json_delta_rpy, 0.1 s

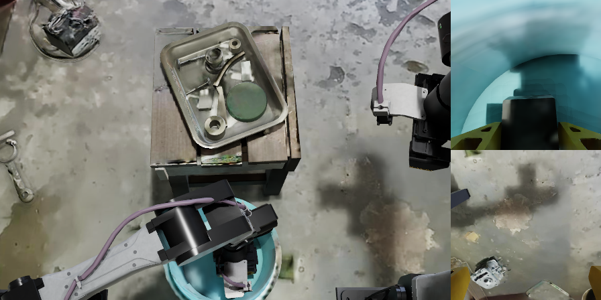R 284 -329 493, -1 -1 -100, 98 -21 -1, 91. L 87 -35 43, -45 -7 -89, -8 100 -4, 38. Camera 16 -4 1201, 32 0 -95, -1 -100 0

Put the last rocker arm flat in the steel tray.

{"left": {"position": {"x": 2.1, "y": -1.6, "z": 25.0}, "rotation": {"roll": 0.2, "pitch": -0.6, "yaw": 1.8}, "grip": 0.00}}
